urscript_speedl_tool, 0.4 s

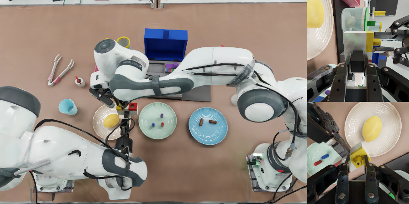R -161 867 306, 0 98 -22, -81 13 58, 27. L -136 902 254, 0 23 97, 0 -97 23, 22. Camera 1034, -1 94 34, 100 1 0

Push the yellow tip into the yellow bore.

speedl(in_tool([0.000, 0.000, -0.007, 0.01, 0.01, 0.00]), a=5) # right
rq_move(255) # right
speedl(in_tool([-0.001, -0.001, 0.000, -0.01, 0.00, 0.00]), a=5) # left
rq_move(254) # left
